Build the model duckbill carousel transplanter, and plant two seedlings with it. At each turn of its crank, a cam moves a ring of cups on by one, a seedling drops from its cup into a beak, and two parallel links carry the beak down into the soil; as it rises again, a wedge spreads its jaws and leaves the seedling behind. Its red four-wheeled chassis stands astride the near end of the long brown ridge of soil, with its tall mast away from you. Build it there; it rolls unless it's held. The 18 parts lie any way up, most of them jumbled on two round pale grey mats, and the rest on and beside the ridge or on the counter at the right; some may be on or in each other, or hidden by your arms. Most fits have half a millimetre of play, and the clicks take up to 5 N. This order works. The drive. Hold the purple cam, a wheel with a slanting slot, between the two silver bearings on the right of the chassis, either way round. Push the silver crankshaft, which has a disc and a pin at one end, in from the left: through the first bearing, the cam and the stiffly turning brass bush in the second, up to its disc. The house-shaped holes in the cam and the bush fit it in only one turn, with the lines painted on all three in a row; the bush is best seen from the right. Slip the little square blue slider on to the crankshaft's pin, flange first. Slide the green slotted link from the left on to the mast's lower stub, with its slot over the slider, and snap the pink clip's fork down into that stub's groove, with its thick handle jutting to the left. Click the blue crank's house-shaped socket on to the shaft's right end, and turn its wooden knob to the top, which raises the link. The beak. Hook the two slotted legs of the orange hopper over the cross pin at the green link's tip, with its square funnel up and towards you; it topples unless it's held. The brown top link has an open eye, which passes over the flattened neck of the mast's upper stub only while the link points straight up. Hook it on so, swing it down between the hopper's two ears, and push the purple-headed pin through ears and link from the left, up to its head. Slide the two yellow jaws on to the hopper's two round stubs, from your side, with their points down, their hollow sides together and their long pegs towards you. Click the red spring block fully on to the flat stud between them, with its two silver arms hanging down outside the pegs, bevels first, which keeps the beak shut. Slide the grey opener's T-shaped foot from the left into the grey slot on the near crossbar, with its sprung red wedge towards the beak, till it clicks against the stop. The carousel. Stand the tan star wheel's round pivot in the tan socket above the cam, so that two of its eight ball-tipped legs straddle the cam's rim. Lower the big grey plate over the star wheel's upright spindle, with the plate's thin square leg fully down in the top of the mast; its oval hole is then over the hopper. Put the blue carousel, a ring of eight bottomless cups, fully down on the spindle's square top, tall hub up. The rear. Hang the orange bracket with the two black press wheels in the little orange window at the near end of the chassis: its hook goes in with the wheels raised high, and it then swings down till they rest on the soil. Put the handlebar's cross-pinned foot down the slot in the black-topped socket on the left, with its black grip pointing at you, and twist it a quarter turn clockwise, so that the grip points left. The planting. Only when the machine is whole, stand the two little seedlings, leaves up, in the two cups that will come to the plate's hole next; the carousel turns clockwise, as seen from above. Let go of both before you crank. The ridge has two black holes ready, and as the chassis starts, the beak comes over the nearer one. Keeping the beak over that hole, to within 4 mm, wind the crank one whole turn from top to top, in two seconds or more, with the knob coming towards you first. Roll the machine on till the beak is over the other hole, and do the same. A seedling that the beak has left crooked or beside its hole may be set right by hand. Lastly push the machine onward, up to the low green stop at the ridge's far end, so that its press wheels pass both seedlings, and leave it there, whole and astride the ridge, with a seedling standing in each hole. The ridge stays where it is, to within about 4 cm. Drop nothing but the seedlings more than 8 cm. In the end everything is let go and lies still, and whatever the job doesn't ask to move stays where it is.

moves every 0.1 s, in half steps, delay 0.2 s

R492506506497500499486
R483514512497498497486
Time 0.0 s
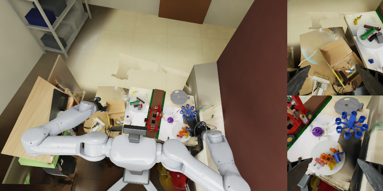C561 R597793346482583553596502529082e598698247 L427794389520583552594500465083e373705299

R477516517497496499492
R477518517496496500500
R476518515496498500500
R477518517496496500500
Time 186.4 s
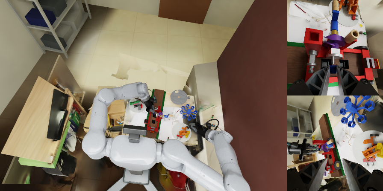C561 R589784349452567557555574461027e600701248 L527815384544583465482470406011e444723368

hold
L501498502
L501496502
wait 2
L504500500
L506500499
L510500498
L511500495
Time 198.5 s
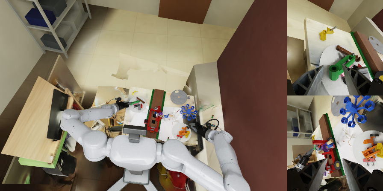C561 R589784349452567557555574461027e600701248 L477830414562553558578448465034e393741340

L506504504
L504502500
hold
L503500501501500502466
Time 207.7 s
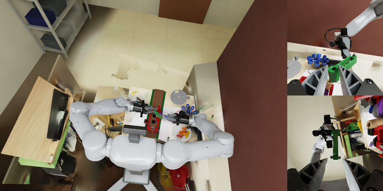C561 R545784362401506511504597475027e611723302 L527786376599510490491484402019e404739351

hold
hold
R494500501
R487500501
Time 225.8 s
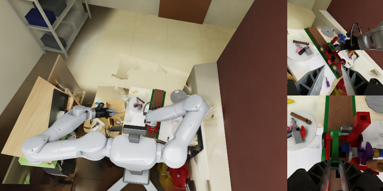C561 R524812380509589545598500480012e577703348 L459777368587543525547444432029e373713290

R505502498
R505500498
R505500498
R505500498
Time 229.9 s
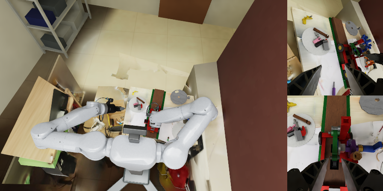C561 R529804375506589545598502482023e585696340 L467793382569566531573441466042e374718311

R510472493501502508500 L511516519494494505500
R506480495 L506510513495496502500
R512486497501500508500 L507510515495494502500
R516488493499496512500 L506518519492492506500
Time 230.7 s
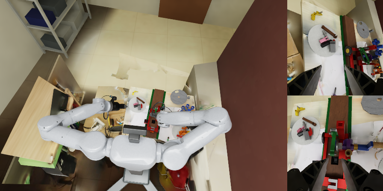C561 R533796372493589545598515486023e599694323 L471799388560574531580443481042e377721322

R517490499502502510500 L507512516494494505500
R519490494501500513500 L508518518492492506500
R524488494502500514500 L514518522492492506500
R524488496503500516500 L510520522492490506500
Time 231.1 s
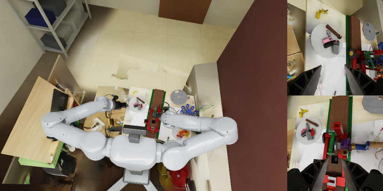C561 R535794371486588545597522487023e605697313 L472802391556577529583445488042e379722326

R523488496503502516500 L512518521492490506500
R515490500503504512500 L507514515494494505500
R518488501503502512500 L509512516495494504500
R524490496504500514500 L509516520494492505500
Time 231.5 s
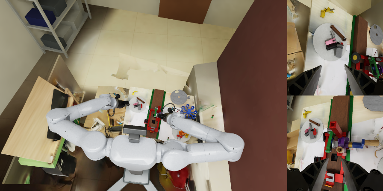C561 R540793369476586545594532489023e612709292 L475806395551582527585448498042e384724334

R526486499504504518500 L511518519492492506500
R523486498505506520500e467600407 L509518520492490506500
R530490498505504515500 L512518521492490506500
R524496494501502513500 L510516517494494505500
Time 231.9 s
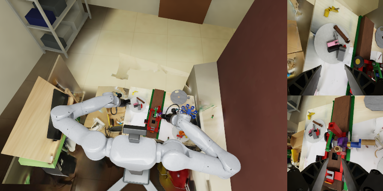C561 R544791367468583546591540492023e610729274 L477810398546585525587451506042e387726339

R525496493500504511500 L507514515494496505500
R527496492502502510500 L505514515494494505500
R531496491502502510500 L507514516494492505500
R531496491500504511500e488494468 L509514516494492505500
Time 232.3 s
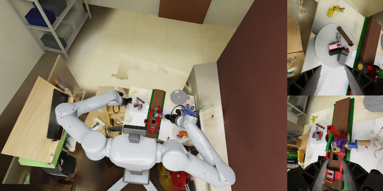C561 R549789366461579548588548493023e605738263 L478813401542588523588455513042e392727344

R532496492501504508500e494482472 L508514514494494505500
R532500488501500506500 L508514514494494505500
R529498487500500509500 L507516515494492505500
R525498493501502506500e500480485 L505512511497494503500
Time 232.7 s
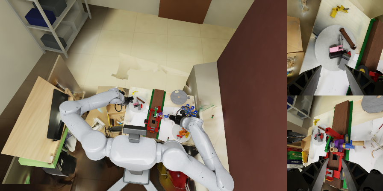C561 R554787365456575549584553494023e602738257 L480815404538590520589459519042e396728348

R526498495500504504500e506466489 L505512511495496504500
R527502488 L506514513494494505500
R530500489497502503500 L508514514494492505500e523520512
R531498491498502505500e501476488 L508516512493492503500e522522510
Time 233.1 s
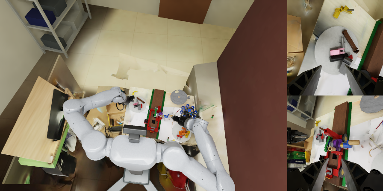C561 R559786363453573550582557493023e601735253 L481818406534592518589462524042e400730351

R533498492498504505500e504466489 L510516513493494503500
R531502486 L508516512494494505500
R527502488497502503500 L508514512495494504500
R525498491e502472495 L505514511495494502500
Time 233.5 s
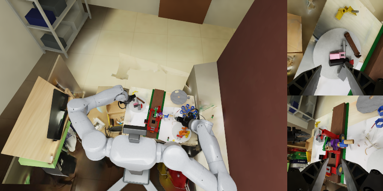C561 R564785361451571550580560492023e601731251 L482821409530594515589466531042e404732354

R525502493498504501500e508462499 L503508507
R520512491496504500500 L502504504e503518497
R518514492 Le499520494
R517510494496502502500e507474506
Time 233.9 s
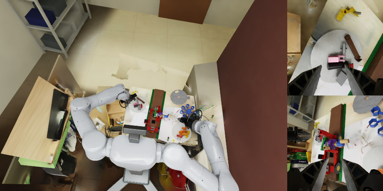C561 R569785360450571550578562490023e601727250 L483822411529595514589468534042e407734355

R515508495e510468507
R513510494496502500500
R511508495
R510506498
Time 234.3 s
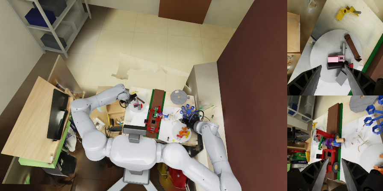C561 R572787359450571549577562488023e602723250 L484822410529595513588468534042e407736355

R512504497498502501500e507474506
R509506496e508468507 Le499514494
R508510494 Le499516494
R506508495496500500500
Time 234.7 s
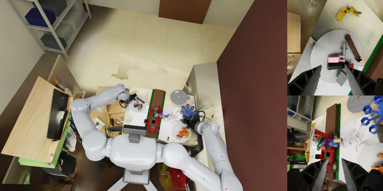C561 R574787358451571550577562487023e603721251 L483823411528595514589469534042e407736355

R508502499
R506502499
R505504498498502501500e505478506
R505504498e505474506
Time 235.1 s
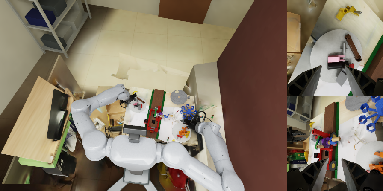C561 R575788358451572549577562486023e603719251 L484823410529595513588468534042e407737354

R506506495
R505504498
R506504499
R506504499498502501500
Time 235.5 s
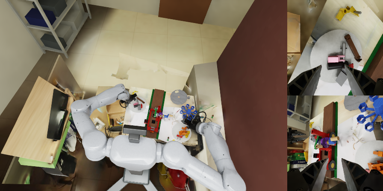C561 R576789357451572548577562485023e604716252 L484823410529595513588468534042e407738354

R505504498e503482507 Le499512494
R505504498e503480507 Le499514494
R505506496
R504502498
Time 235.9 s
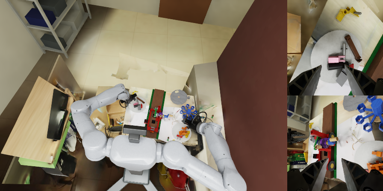C561 R577789357451572548576563484023e604715253 L484823411528595513589469534042e407739354

hold
hold
hold
hold
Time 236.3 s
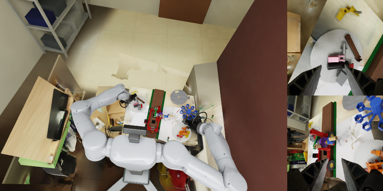C561 R577789357451573548576563483023e604713253 L484823410529595513588468534042e407739353

hold
hold
L503508501
L503516501
L507518501
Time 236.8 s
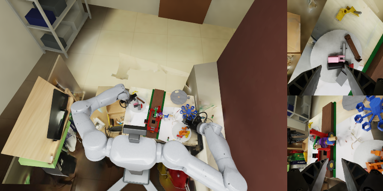C561 R578789357451573548576563483023e604713253 L484823411528595514588469534042e407740353

L508518499497502499500
L508518499
L506514499
L505512498
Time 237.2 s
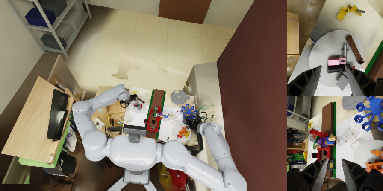C561 R578789357451573548576563483023e604713253 L484826411529595513588468534042e409741354

L506512499
L506512499
L505512498
L505510498
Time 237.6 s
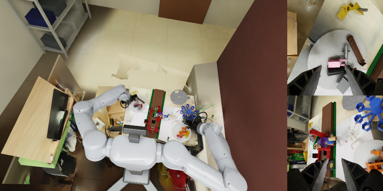C561 R578789357451573548576563483023e604713253 L485828412529595513588468534042e410742354

L505510498
L506510499
L506510499
L505510498
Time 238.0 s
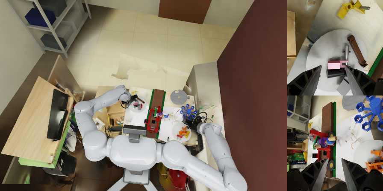C561 R578789357451573548576563483023e604713253 L485830412529595513588468534042e411742354

L504508498
L504508498
L505508498
L505510498
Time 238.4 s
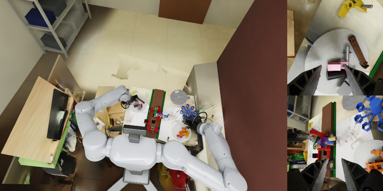C561 R578789357451573548576563483023e604713253 L486831412529595513588468534042e412743354

L506510499
L506510499
L505506498
L503504497
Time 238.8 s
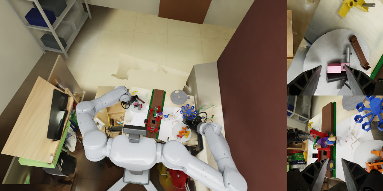C561 R578789357451573548576563483023e604713253 L486833412529595513588468534042e413744355

L503502497499500498460
L503502497499500498460
L501500497500500500472
L500500500500500500476
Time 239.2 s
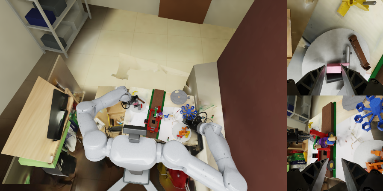C561 R578789357451573548576563483023e604713253 L487833412529595512588468534027e413744355

L500500500500500500476
L500500500500500500476
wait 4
L500490504
L501478508
L502470514
L503466516
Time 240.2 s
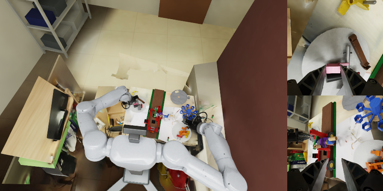C561 R578789357451573548576563483023e604713253 L487833412529595512588469535025e413744355

L502472514503500501490
Re503486507 L497476519509504505490
Re503482507 L495478522512506508490
R499504498 L494478525513506510490
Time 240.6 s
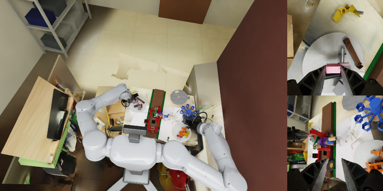C561 R578789357451572548576563484023e604713253 L487828414528595513589469534025e413742356

L494480525515506509490
L497484517511506506490
L496486515510506507490
L490484522513506510490
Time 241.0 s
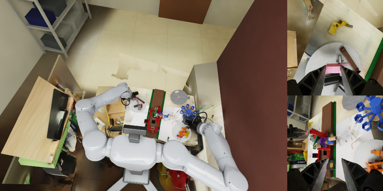C561 R577790357451573548576563483023e605712254 L485824419523595521592472527025e413739357

L492482526516508511490
L495484522515508509490
Re502486505 L496482521515506509490
Re502484505 L496480521515506509490
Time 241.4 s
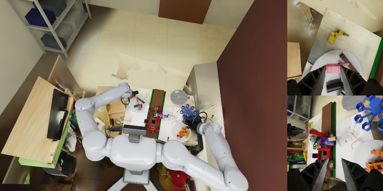C561 R578790357451573548576562483023e605711254 L483821423518594529595476520025e413738357

R500504496 L496478521515508509490
L496478521515508509490
L497484517510504507490
L498482516509504505490
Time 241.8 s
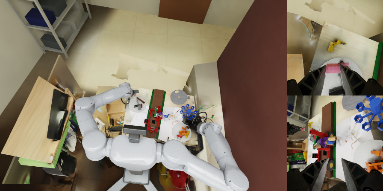C561 R578790357451573548576563483023e605710255 L482818428513592538597481513025e413736358

L501476517511506506490
L504472518511506506490
L502474519511506506490
L503474521511506506490
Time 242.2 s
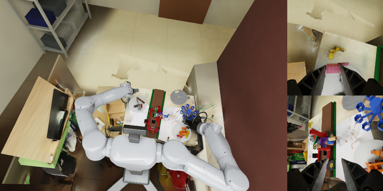C561 R578790357451573548576563483023e605709255 L481814431510589544598484508025e413734358

Re502488505 L504480514509506505490
Re501488506 L504478514509506505490
R498504496 L505476515511506506490
L506472517511506506490
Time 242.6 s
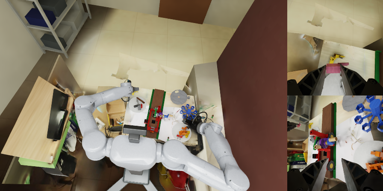C561 R578789357451573548576562484023e605708255 L481810434509586550599488503025e413733359

L507472516511506504490
L506470517511506506490
L505476515511506504490
L507476515511506504490
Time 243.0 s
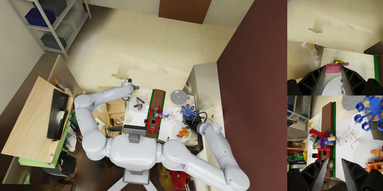C561 R578790356451573548576562483023e605708256 L481805438507583556600492499025e413731360

L508474514511506506490
L507470516511508506490
L509470516511508504490
L507472515511506504490e500500500
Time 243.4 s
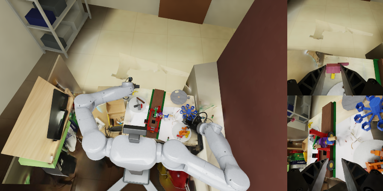C561 R578790357451573548576562483023e605708256 L482801441506578562600497494025e414729360

L508476512511506504490e500502500
Re501490506 L508476512511506504490
Re501488506 L508472512511506504490
L508470514511506504490
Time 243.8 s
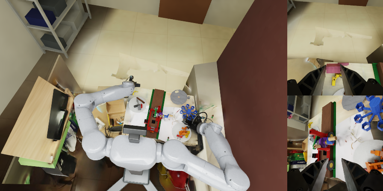C561 R578790357451572548576563483023e605708256 L483796444506574567599501489025e414729360

L510470513511508504490
L510472513511508504490
L510474513511506504490
L509474511511506504490
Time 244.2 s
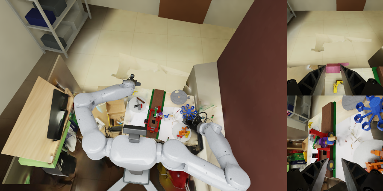C561 R578790356451573548576562483023e605707256 L484790447507569572599505485025e414727360

L513472510511508504490
L514470511511508504490
L512470512511508506490
L516470511511508506490
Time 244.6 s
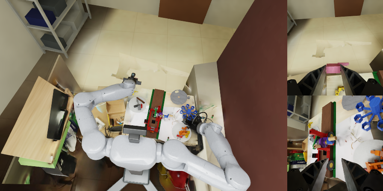C561 R578790356451573548576562483023e605706256 L485786449508564576598509482025e414726361

L515474509510506502490
L514474507510508502490
L514472507511508504490
L515470509511508504490
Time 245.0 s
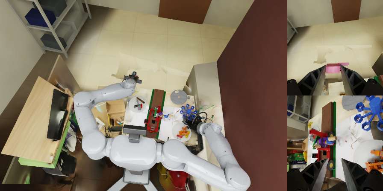C561 R578790357451573548576563483023e605706256 L487780451510558581596515478025e414724361

L515470509512508503490
L517470508513508505490
L515476504509506505490
L517474503508508503490
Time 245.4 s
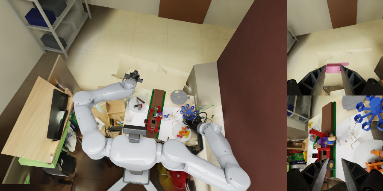C561 R578790357451573548576563483023e605706256 L489775453513551585595520474025e414722361

L518472505511508504490
L516472506512508503490
Re501490506 L518472505512508503490
Re501490506 L519472503511508504490
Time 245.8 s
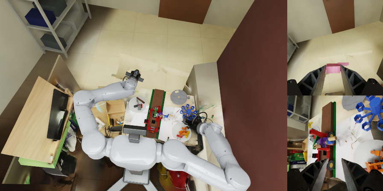C561 R578790357451573548576563483023e605706257 L492770454515546588592525471025e415721362

L517474503508508503490
L519474503508508503490
L519472503511508504490
L522472499513510505490
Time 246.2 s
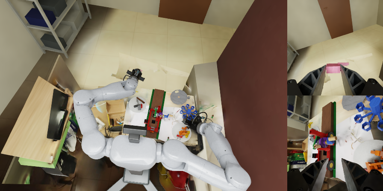C561 R578790357451573548576563483023e606705257 L495765455519540590590529468025e415719362

L522472499512510503490
L520474500511510504490
L516478502508508503490
L517478499508508503490e500504500
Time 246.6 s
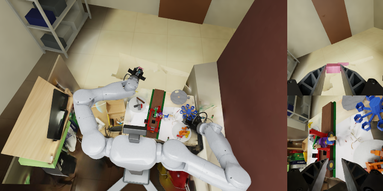C561 R578790356451573548576562483023e606705257 L498760456523533591587535465025e415718362

L521474497511508504490e500504500
L523474496510508502490
L521474497511510504490
L523472496512510503490
